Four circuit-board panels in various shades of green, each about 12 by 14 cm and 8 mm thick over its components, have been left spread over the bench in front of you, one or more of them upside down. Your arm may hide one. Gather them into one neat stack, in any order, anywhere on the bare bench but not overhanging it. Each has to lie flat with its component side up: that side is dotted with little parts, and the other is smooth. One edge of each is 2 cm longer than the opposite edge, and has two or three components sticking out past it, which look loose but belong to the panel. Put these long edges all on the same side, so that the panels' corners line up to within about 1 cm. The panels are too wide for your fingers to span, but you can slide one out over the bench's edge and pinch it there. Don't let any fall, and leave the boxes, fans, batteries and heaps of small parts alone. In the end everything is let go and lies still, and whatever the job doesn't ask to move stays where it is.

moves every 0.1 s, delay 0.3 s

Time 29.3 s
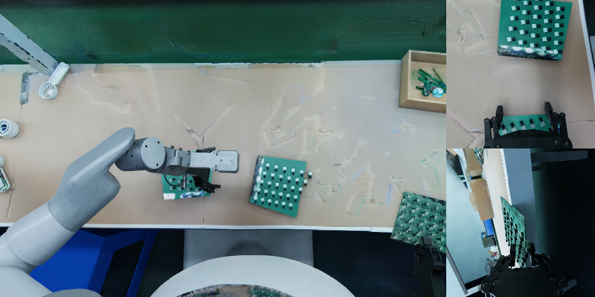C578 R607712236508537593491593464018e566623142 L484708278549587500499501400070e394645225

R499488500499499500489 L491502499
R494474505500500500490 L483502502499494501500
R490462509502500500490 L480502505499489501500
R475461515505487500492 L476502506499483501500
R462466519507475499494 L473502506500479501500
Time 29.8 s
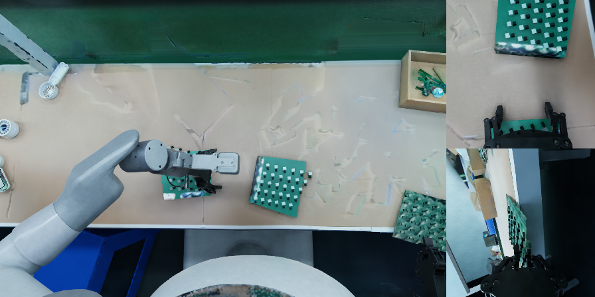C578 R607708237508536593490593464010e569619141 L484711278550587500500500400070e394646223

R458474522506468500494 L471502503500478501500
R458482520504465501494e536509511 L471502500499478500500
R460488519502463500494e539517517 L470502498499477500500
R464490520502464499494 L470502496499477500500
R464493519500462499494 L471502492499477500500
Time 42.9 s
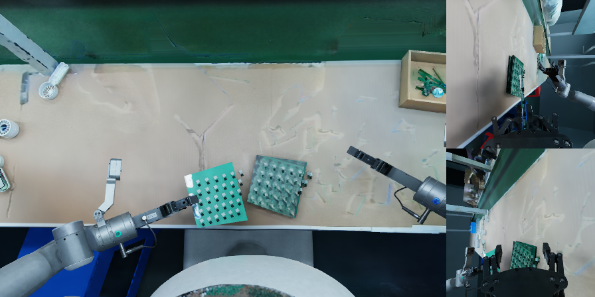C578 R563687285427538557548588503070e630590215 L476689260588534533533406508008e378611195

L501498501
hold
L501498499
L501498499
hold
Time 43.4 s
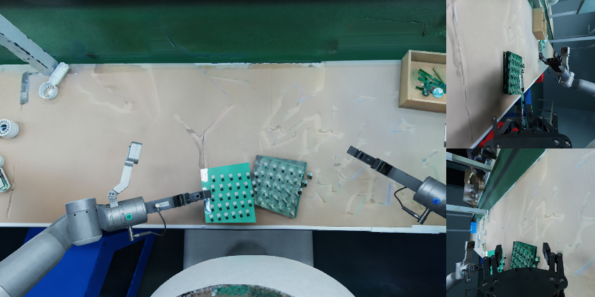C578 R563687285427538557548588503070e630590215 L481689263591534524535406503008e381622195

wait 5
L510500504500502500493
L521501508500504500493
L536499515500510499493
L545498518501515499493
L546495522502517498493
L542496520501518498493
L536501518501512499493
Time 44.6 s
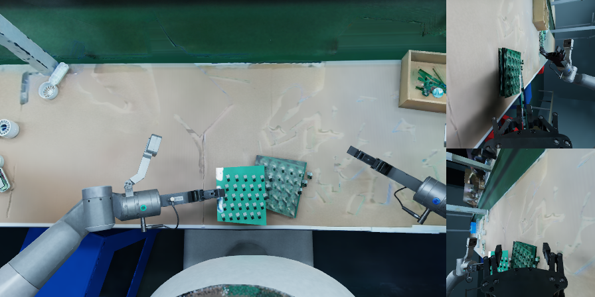C578 R563687285427538557548588503070e630590215 L492690264593535513535406501008e387635198

L532504516502506499493e518516535
L522510509e509506524
L514513507
L507512503
L504509502
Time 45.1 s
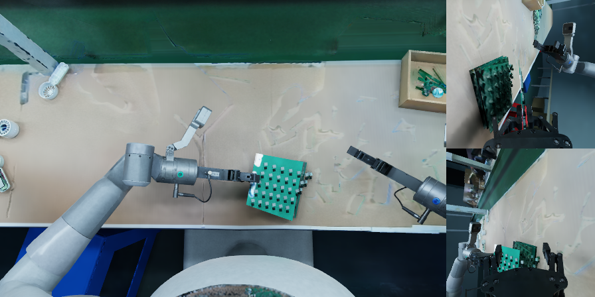C578 R563687285427538557548588503070e630590215 L510691272594533493533406492008e400654215

L500505502499499500520e495494508
L498501502499499500520e492491509
L496502501500500501536
L498502501501500500524
L498502501500500500532
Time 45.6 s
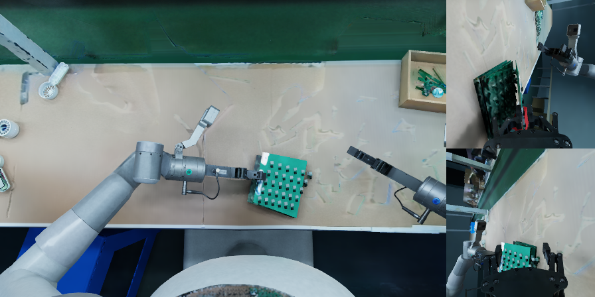C578 R563687285427538557548588503070e630590215 L512695273594533493532406493016e401654219

L498503501500500501521e496494506
L499503501500500501520e495494507
L499502501500500500510
L496502501500500500505
L492503502
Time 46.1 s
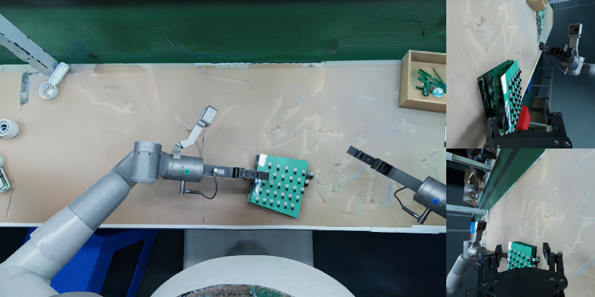C578 R563687285427538557548588503070e630590215 L511696273594533493533406492063e399652221

L486502504
L483502506
L481496507e488485504
L482490506e486482505
L483481506502497501500
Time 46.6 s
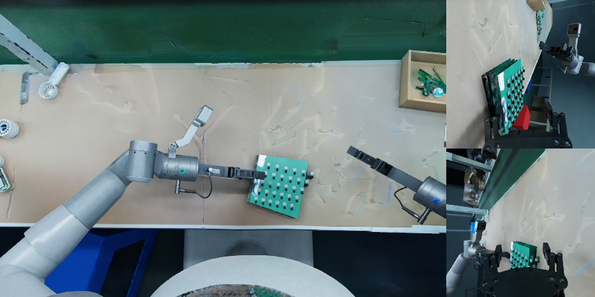C578 R563687285427538557548588503070e630590215 L509696273594533493532406492069e398650221

L486474505503495501500
L471476510507488502500
L456480516511482503500
L450495515511481505500
L453505513510482505500
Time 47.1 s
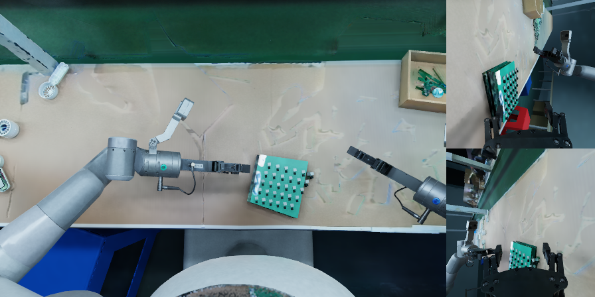C578 R563687285427538557548588503070e630590215 L499687277594533500533406491070e389640219

L469512506506488503500
L484514501502494502500
L494508501
L497504500
hold
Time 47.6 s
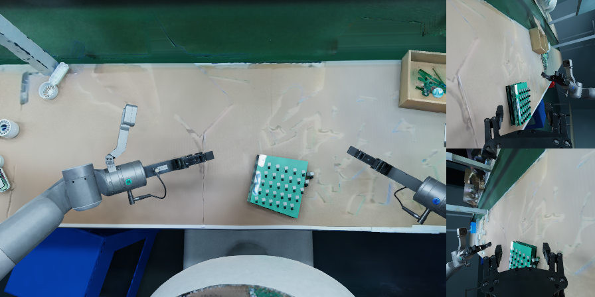C578 R563687285427538557548588503070e630590215 L479686284588536532542410486070e379622209

hold
hold
hold
hold
hold
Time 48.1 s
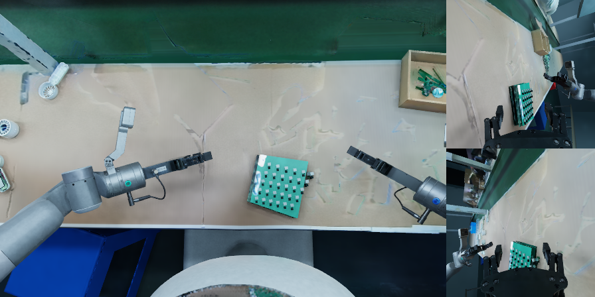C578 R563687285427538557548588503070e630590215 L478687284587536533542410486070e379622209

hold
hold
hold
hold
hold
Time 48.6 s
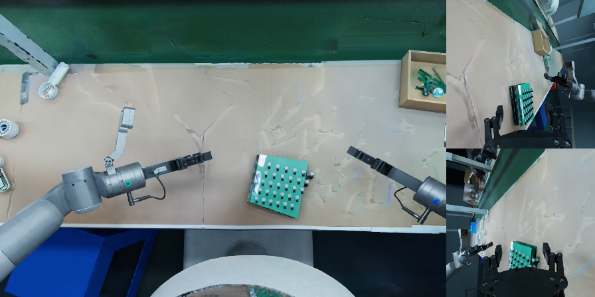C578 R563687285427538557548588503070e630590215 L478687284587536533542410486070e379622209

hold
hold
hold
hold
hold
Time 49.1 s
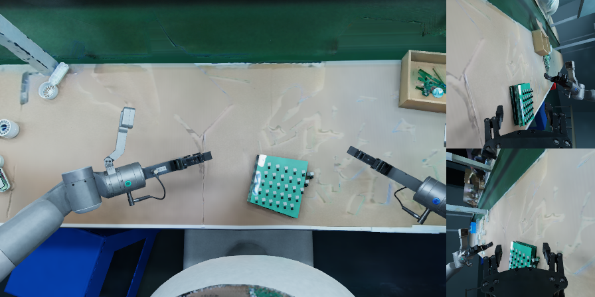C578 R563687285427538557548588503070e630590215 L478687284587536533542410486070e379622209

done
